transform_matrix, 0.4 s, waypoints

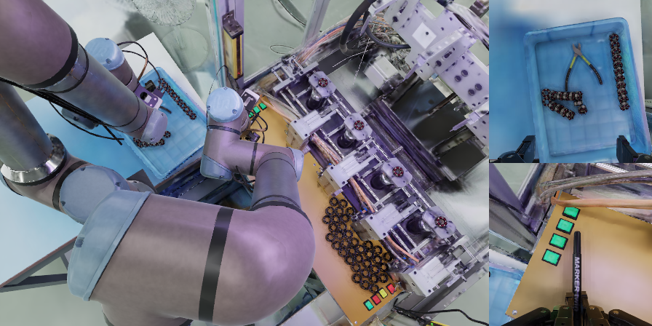R 375 292 257, 19 8 -98, 35 -94 0, 10. L 159 531 265, -1 5 -100, 100 -3 -1, 88. Camera 175 -14 1178, 16 23 -96, 83 -56 0
right matrix: 0.916 0.353 0.191 0.375 0.345 -0.936 0.076 0.292 0.206 -0.004 -0.979 0.257; gripper: 0.010
left matrix: 0.033 0.999 -0.005 0.159 0.998 -0.032 0.054 0.531 0.054 -0.007 -0.999 0.265; gripper: 0.088

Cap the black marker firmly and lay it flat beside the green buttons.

right matrix: 0.979 -0.002 0.203 0.393 -0.002 -1.000 0.004 0.304 0.203 -0.004 -0.979 0.242; gripper: 0.000
left matrix: 0.033 0.999 -0.004 0.159 0.998 -0.033 0.055 0.531 0.054 -0.006 -0.999 0.265; gripper: 0.087
